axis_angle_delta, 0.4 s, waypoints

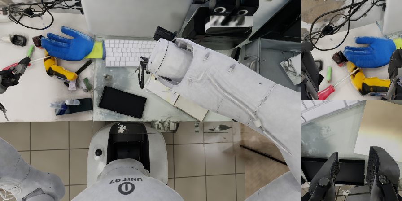R 435 -93 116, 15 5 -99, -31 -95 -9, 35. L 452 330 220, 92 -29 -27, -31 -95 -2, 90. Camera 302 -6 724, 3 -13 -99, 0 -99 13

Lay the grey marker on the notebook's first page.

right position: -3.4 5.6 -0.4; rotation: 0.25 -0.65 0.72 25.4; gripper: 3.6
left position: -6.1 -3.0 -1.4; rotation: -0.22 -0.06 -0.97 10.5; gripper: 4.4
